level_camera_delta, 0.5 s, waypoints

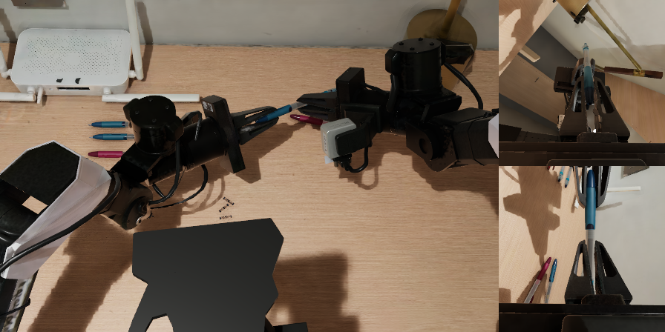R 100 691 441, -81 45 38, -20 -81 55, 8. L 46 691 421, 88 9 48, -28 -72 64, 10. Camera 851, 2 90 44, 100 -3 0

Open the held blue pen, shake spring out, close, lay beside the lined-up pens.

R499499499500500500492 L474496486500501500490
